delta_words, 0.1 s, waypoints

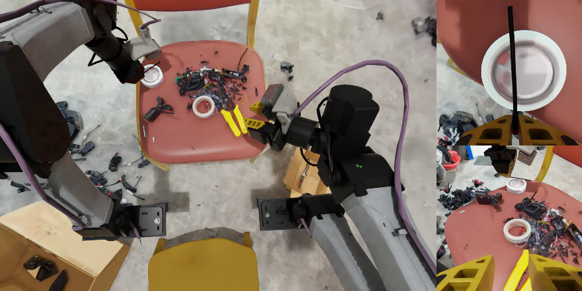R 83 444 155, -79 42 45, 50 1 87, 27. L -219 570 317, 11 99 8, 60 0 -80, 4. Camera 607, 2 98 19, 100 -2 0

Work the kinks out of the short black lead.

R right 0 tipaway 0 open 1 L right 5 down 10 near 5 tipnear 1 cw 1 tipright 1 close 4
